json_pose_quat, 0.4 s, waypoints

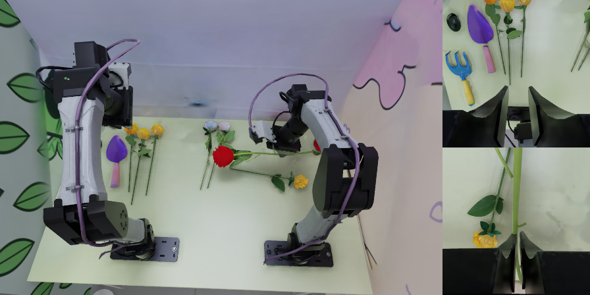R 287 -184 106, -5 34 -94, 100 9 -2, 4. L 268 271 274, 47 2 -88, 1 -100 -1, 26. Camera -157 0 870, 52 1 -86, 3 -100 0
{"right": {"position": [0.287, -0.184, 0.106], "rotation": [0.133, -0.666, -0.726, -0.111], "gripper": 0.004}, "left": {"position": [0.268, 0.271, 0.274], "rotation": [0.008, -0.970, -0.002, -0.242], "gripper": 0.026}}

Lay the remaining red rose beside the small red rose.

{"right": {"position": [0.280, -0.185, 0.120], "rotation": [0.131, -0.669, -0.723, -0.112], "gripper": 0.000}}
